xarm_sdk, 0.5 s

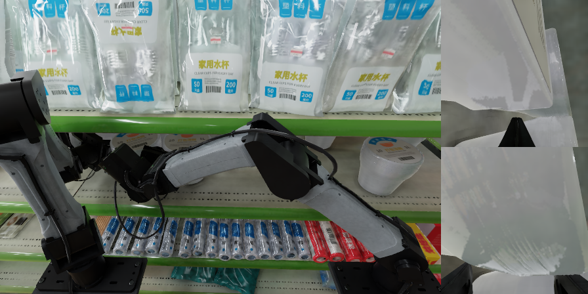R 286 232 91, 95 11 -29, 31 -32 89, 62. L 353 380 101, 92 -31 -24, 12 -35 93, 0. Camera -251 32 512, 82 2 -57, 2 -100 0
right.set_servo_cartesian([286.2, 232.3, 90.9, 108.0, -20.0, 90.5])
right.set_gripper_position(535)
left.set_servo_cartesian([352.7, 379.8, 100.5, 104.5, -16.6, 67.0])
left.set_gripper_position(0)

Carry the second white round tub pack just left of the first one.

right.set_servo_cartesian([246.3, 251.6, 106.6, 113.2, -27.7, 97.7])
right.set_gripper_position(540)
left.set_servo_cartesian([313.5, 370.2, 98.7, 103.2, -14.7, 61.4])
